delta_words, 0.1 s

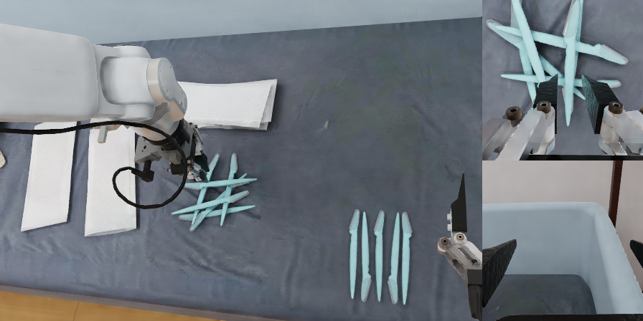R 111 485 208, 14 -3 99, 99 3 -14, 97. L -321 793 416, 0 100 0, 6 0 100, 21. Camera 858, -27 84 46, 95 30 0

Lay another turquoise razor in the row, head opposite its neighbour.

L right 13 down 19 tipaway 0 open 2
